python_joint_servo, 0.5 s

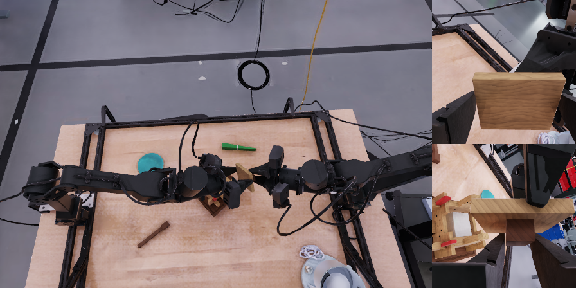R joints 4 60 39 -1 21 -54, 38 -114 245, 30 89 -34, 54 14 83, 19. L joints -2 104 78 3 -19 -43, 32 -80 257, 30 -89 -35, -72 -45 53, 69. Camera -231 -5 996, 44 -1 -90, -6 -100 -1
right.servo_j([0.069, 1.049, 0.676, -0.011, 0.358, -0.943])
right.gripper.move(0.019)
left.servo_j([-0.037, 1.812, 1.367, 0.059, -0.339, -0.749])
left.gripper.move(0.069)

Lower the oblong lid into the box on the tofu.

right.servo_j([0.070, 1.048, 0.676, -0.015, 0.358, -0.943])
right.gripper.move(0.008)
left.servo_j([-0.037, 1.812, 1.370, 0.055, -0.338, -0.749])
left.gripper.move(0.084)
